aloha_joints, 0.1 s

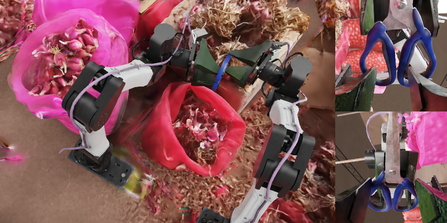R joints 8 119 74 40 -74 95, 421 3 523, 14 99 -3, -19 -1 -98, 71. L joints -7 100 50 40 67 -93, 353 15 528, 27 -96 -6, 21 -1 98, 49. Camera -68 -54 1385, 29 16 -94, 48 -88 0
[-0.125, 1.746, 0.878, 0.704, 1.164, -1.620, 0.56, 0.137, 2.079, 1.285, 0.691, -1.296, 1.660, 0.82]

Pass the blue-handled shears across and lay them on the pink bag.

[-0.126, 1.747, 0.903, 0.693, 1.143, -1.610, 0.57, 0.137, 2.079, 1.285, 0.691, -1.296, 1.660, 0.35]
